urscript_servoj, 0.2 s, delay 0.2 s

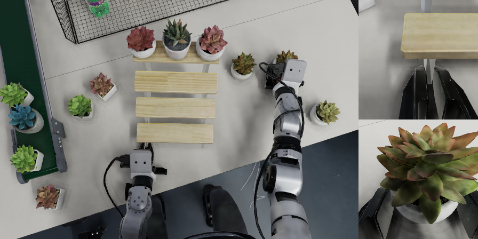R joints -50 -20 -25 56 3 13 4, 446 -306 8, 86 -26 -44, -29 -96 -1, 58. L joints 7 12 -15 -32 -10 38 10, 280 96 10, 89 -15 -43, -17 -99 -1, 8. Camera 144 29 825, 23 -3 -97, -14 -99 0
servoj([-0.8701, -0.3454, -0.4302, 0.9845, 0.0542, 0.2252, 0.0641]) # right
rq_move(74) # right
servoj([0.1295, 0.2021, -0.2536, -0.5663, -0.1772, 0.6574, 0.1798]) # left
rq_move(231) # left

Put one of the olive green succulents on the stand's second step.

servoj([-0.8731, -0.3429, -0.4330, 0.9681, 0.0531, 0.2354, 0.0621]) # right
rq_move(202) # right
rq_move(255) # left
